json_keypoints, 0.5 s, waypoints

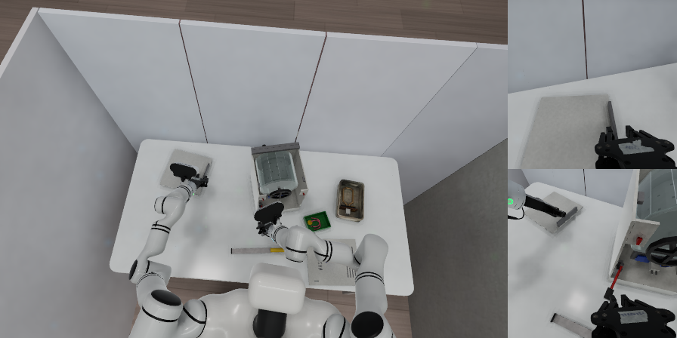R 327 6 145, 39 25 -89, 50 -86 -2, 12. L 514 286 72, 63 -10 -77, -17 -99 0, 27. Camera 34 44 1269, 41 2 -91, 9 -100 2
{"right": {"points": [279.7, -23.8, 251.6, 318.9, 19.7, 145.6, 335.2, -8.1, 145.1]}, "left": {"points": [438.2, 298.2, 164.4, 509.8, 262.3, 71.9, 517.7, 309.1, 72.1]}}

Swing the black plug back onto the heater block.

{"right": {"points": [280.1, -7.9, 207.1, 333.3, 37.3, 109.1, 343.8, 20.3, 108.9]}, "left": {"points": [438.0, 298.2, 164.3, 509.9, 262.8, 72.0, 517.7, 308.6, 72.2]}}
